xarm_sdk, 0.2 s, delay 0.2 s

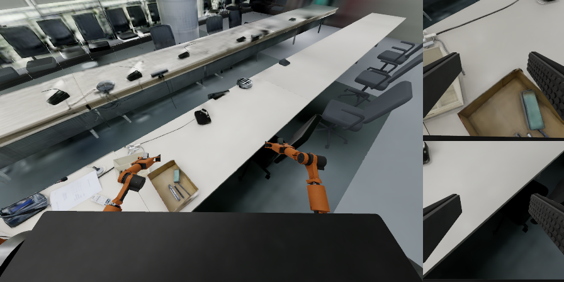R 625 -395 297, 76 1 -65, -2 -100 -3, 73. L 552 384 241, 75 -1 -66, 1 -100 3, 72. Base. Camera 58 0 1043, 61 0 -79, 1 -100 0
right.set_servo_cartesian([625.2, -394.6, 296.9, -177.4, -49.1, -2.9])
right.set_gripper_position(850)
left.set_servo_cartesian([551.6, 383.8, 241.5, 177.5, -48.4, 2.5])
left.set_gripper_position(846)
base.move(0.0, 0.0, 0.0)

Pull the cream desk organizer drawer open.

right.set_servo_cartesian([625.2, -394.4, 296.9, -177.4, -49.1, -2.9])
left.set_servo_cartesian([551.6, 383.8, 241.4, 177.5, -48.4, 2.5])
base.move(4.4, -1.1, -0.4)
